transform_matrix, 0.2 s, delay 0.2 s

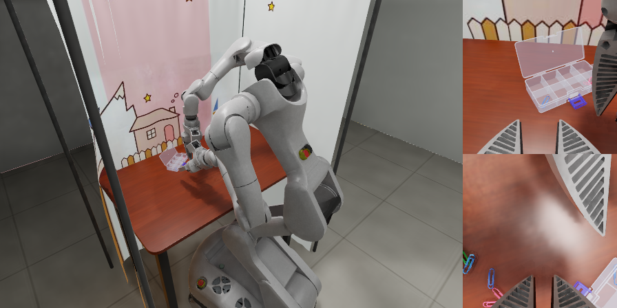R 452 -72 49, 2 2 -100, 55 83 3, 17. L 420 27 67, 78 -10 -62, -12 -99 0, 37. Base. Camera -451 792 923, 50 -66 -56, -80 -60 0
right matrix: -0.832 0.554 0.018 0.452 0.554 0.832 0.023 -0.072 -0.002 0.029 -1.000 0.049; gripper: 0.017
left matrix: 0.611 -0.123 0.782 0.420 -0.076 -0.992 -0.097 0.027 0.788 0.000 -0.616 0.067; gripper: 0.037
base: 0.000 0.000 0.000

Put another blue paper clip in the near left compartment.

right matrix: -0.772 0.635 -0.014 0.415 0.635 0.772 0.000 -0.124 0.011 -0.009 -1.000 0.034; gripper: 0.019
left matrix: 0.611 -0.122 0.782 0.420 -0.075 -0.992 -0.096 0.027 0.788 0.000 -0.616 0.067; gripper: 0.038
base: 0.000 0.000 0.001
